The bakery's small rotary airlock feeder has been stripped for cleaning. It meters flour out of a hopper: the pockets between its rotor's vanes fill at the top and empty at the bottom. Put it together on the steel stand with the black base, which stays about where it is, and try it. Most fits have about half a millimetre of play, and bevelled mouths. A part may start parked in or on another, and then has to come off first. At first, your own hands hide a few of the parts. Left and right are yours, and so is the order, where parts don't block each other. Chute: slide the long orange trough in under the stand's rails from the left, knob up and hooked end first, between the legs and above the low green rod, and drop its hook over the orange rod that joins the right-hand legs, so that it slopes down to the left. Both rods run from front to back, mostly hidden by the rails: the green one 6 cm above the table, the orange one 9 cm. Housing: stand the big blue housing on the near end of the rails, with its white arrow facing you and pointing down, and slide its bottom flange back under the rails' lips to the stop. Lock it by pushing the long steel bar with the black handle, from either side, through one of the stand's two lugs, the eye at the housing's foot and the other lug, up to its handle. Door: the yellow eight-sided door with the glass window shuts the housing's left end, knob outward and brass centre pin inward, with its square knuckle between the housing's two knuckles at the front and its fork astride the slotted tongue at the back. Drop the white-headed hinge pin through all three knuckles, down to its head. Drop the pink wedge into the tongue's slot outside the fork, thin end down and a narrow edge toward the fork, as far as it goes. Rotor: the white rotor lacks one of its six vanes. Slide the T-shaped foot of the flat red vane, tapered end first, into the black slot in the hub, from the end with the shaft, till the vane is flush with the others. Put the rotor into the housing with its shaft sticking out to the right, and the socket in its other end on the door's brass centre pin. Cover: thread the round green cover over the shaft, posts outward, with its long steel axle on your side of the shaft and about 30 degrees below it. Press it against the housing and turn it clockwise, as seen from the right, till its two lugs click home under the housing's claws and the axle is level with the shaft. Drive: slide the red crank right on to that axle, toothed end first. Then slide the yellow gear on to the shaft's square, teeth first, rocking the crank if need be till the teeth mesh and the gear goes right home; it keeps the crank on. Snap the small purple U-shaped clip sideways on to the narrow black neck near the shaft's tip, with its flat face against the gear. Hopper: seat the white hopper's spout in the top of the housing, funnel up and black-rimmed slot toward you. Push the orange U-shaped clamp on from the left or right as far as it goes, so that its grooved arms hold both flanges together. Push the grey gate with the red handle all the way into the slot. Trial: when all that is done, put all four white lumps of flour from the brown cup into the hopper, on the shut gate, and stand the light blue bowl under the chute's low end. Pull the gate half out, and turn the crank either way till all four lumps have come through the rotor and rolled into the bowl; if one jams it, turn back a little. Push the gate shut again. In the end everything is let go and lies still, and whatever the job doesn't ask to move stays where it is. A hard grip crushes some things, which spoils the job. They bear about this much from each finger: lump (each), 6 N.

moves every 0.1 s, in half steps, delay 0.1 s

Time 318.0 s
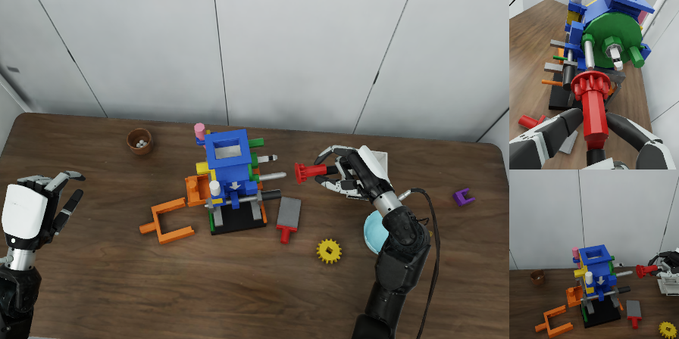C564 R532705347412547508493470595021e555724261 L409691331551559562530420552021e376719227

hold
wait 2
R496496498
R492494499
R486494497
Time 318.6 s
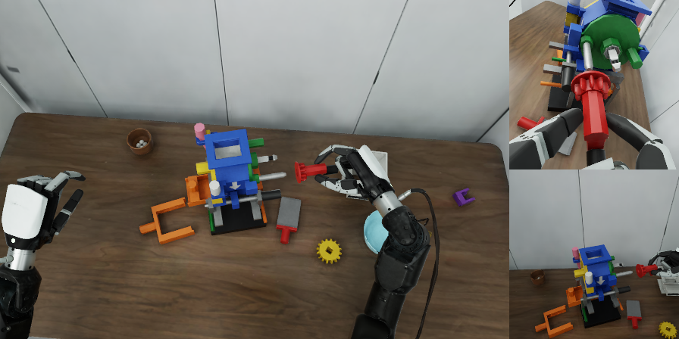C564 R531704347411546508494470595021e555724261 L409691331551559562530420552021e376719227

R484498497
R484500495
R490504499
R496504500
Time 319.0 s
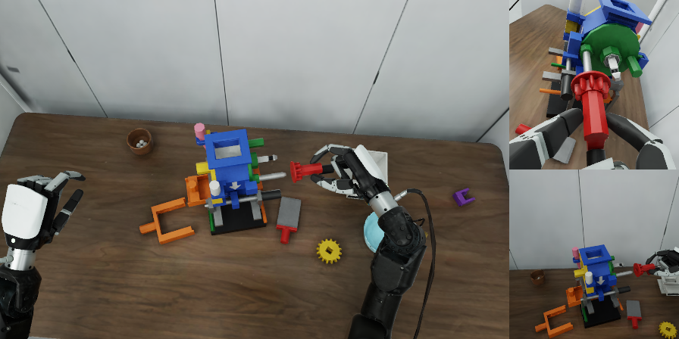C564 R529703347411544508493469595021e553725261 L409691331551559562530420552021e376719227

R500504500e510500497
R500504500e510500497
R500506500
R504502500
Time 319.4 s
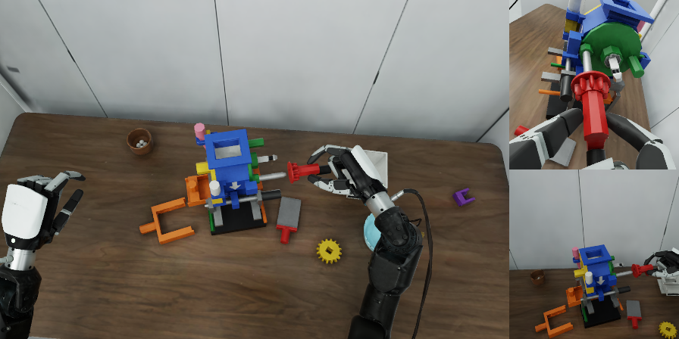C564 R527704347411545508493470595021e553725260 L409691331551559562530420552022e376719227

hold
hold
hold
hold
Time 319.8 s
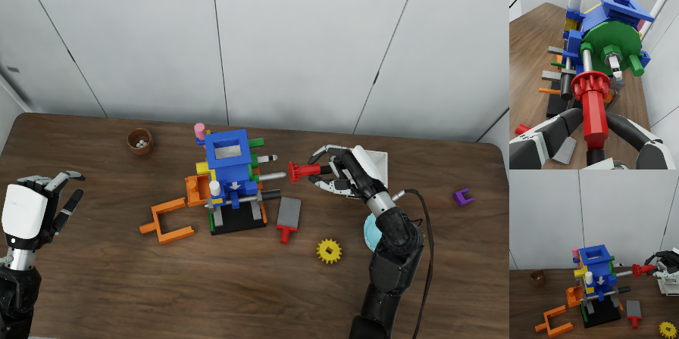C564 R528704347411545508493470595021e554725260 L409691331551559562530420552022e376719227

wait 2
R500500500498500498490
R498500498
R494500499
R488500497
R486500497
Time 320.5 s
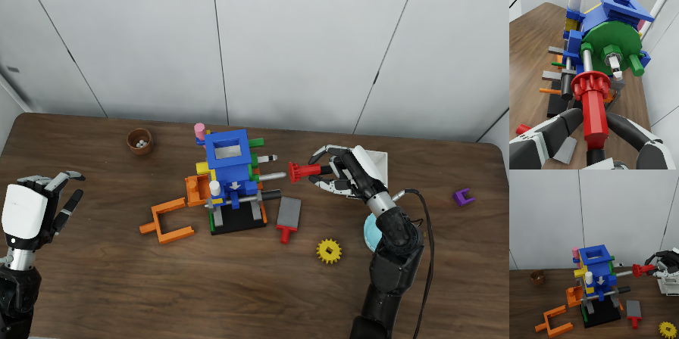C564 R528704347411546508493470595021e554725260 L409691331551559562530420552022e376719227

R486500497
R484502497
R484502497
R484502497
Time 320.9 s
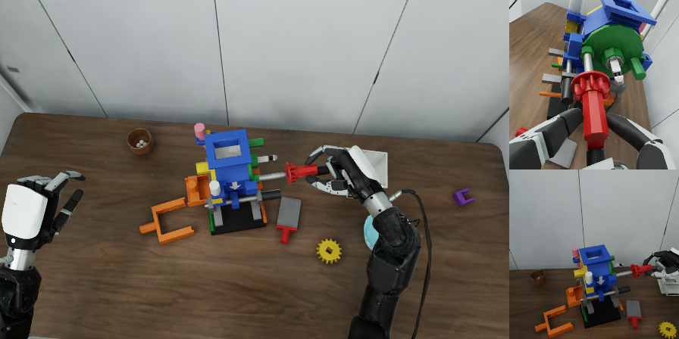C564 R526703346412546508493470595021e553725260 L409691331551559562530420552022e376719227

R486502497
R486502497
R484500497
R488500499
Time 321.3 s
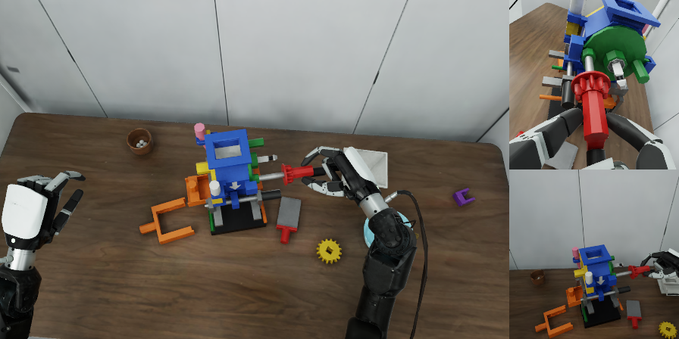C564 R524704345412546508493471595021e552726260 L409691331551559562530420552022e376719227

R492498499
R494498501
R494500501
R494500499
R496500500
R496498500
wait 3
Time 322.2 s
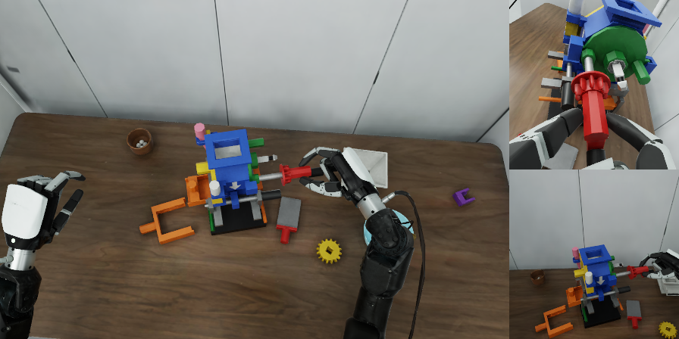C564 R523704345412546508493471595021e551726260 L409691331551559562530420552022e376719227

hold
R494500497
R489500493
R481498494
R477500494
R475500494
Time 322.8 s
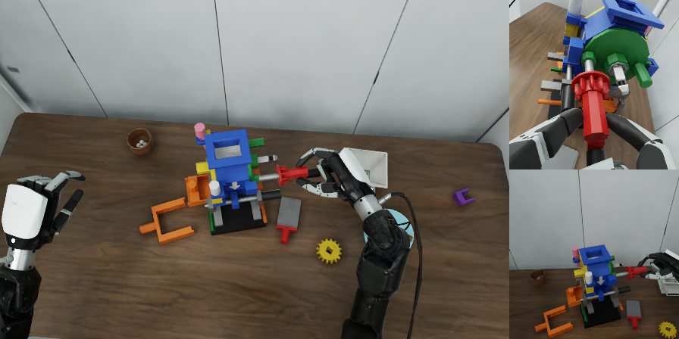C564 R521704345412547508494471595021e549727259 L409691331551559562530420552022e376719227

R475498494
R475498494
R475498494e466504503
R477498494e464504503
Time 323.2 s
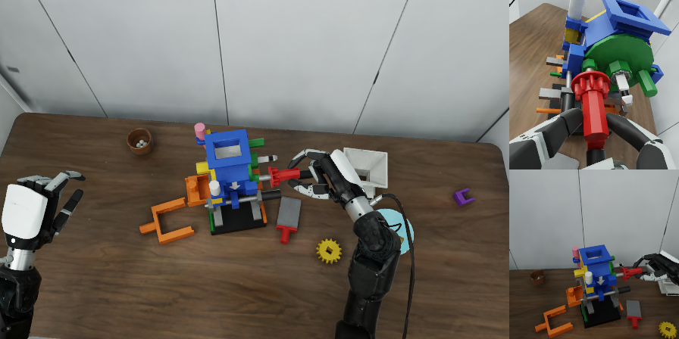C564 R516704344412547509494471596021e546728259 L409691331551559562530420552022e376719227

R477496494
R482498496
R484500495
R484500495
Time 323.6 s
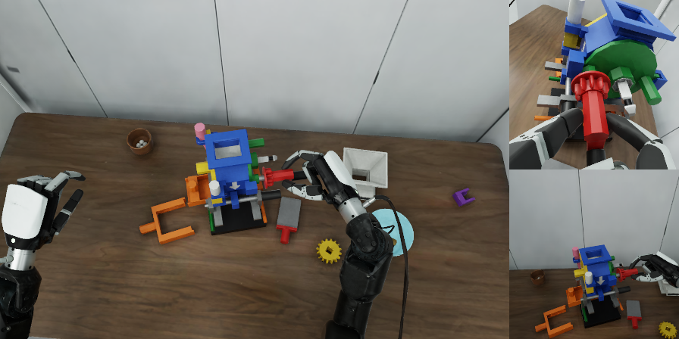C564 R513704344412546509494471596021e541728259 L409691331551559562530420552022e376719227

R484500495
R488498497e476500504
R494498497e480500504
R496498496
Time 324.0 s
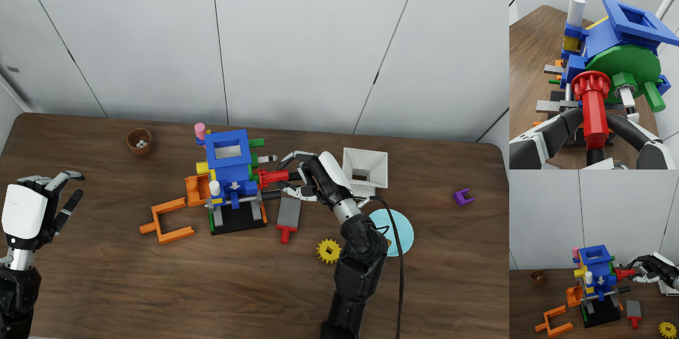C564 R511704343412546509494471596021e539729259 L409691331551559562530420552022e376719227

hold
hold
hold
hold
hold
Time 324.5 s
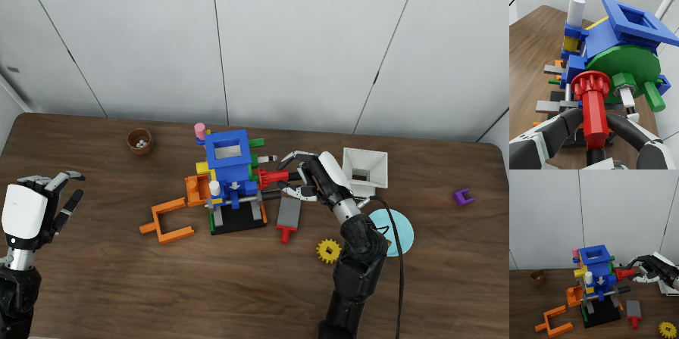C564 R511704343412546509494471596021e538729259 L409691331551559562530420552022e376719227

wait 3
R496500498500500500509
R496500498
R496500498
R494500499
R494500499500500500521
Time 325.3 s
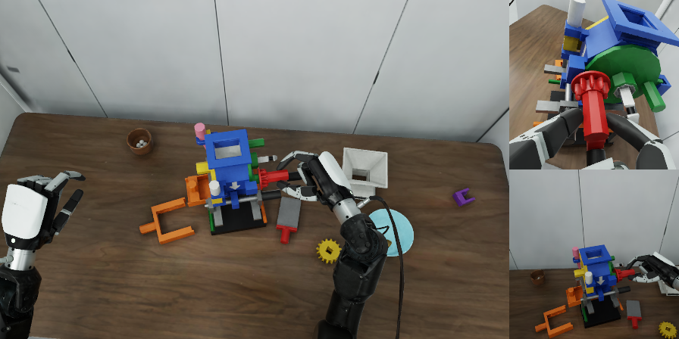C564 R511704343412547509494471596021e537729259 L409691331551559562530420552022e376719227

R494498499500498500521
R496498498500498500509
R504502504e492500503
R506502505e492500501
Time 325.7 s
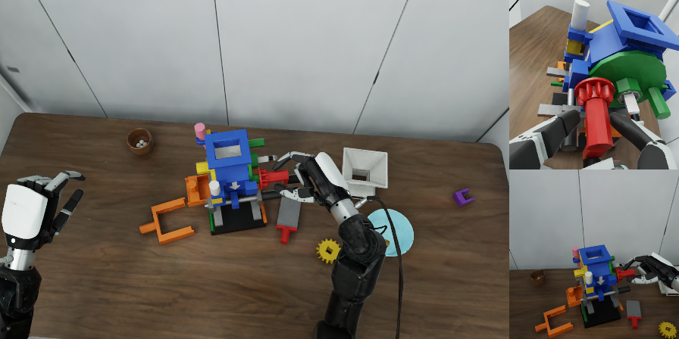C564 R509704342412547507492471595029e537729259 L409691331551559562530420552022e376719227

R502500504
R502502504
R504482500
R506462496
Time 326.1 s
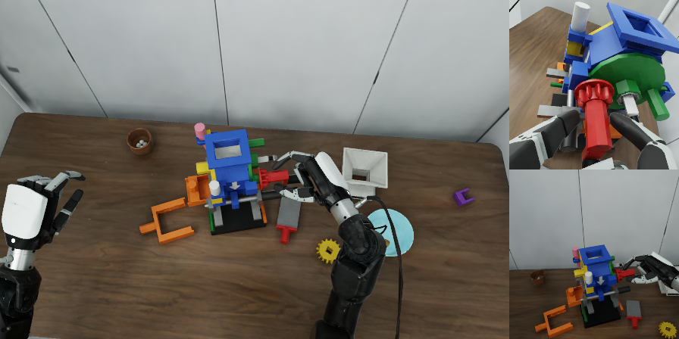C564 R509703342412546507492471595029e536728260 L409691331551559562530420552022e376719227

R503444492
R505442492
R507442491
R507440493
